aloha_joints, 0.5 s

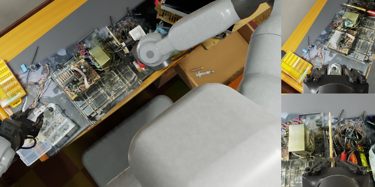R joints 18 36 -90 115 129 -3 50, 413 -169 56, 35 9 -93, 2 -100 -9, 10. L joints 106 33 -44 -123 -74 19 3, 399 197 202, 34 -39 -86, -87 -47 -13, 31. Camera 97 18 1266, 14 -11 -98, -61 -80 0
[1.845, 0.581, -0.768, -2.141, -1.299, 0.327, 0.056, 0.35, 0.320, 0.625, -1.570, 2.015, 2.247, -0.049, 0.876, 0.11]

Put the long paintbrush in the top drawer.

[1.845, 0.581, -0.768, -2.141, -1.299, 0.327, 0.056, 0.35, 0.227, 0.346, -1.551, 2.065, 1.834, -0.205, 0.539, 0.00]
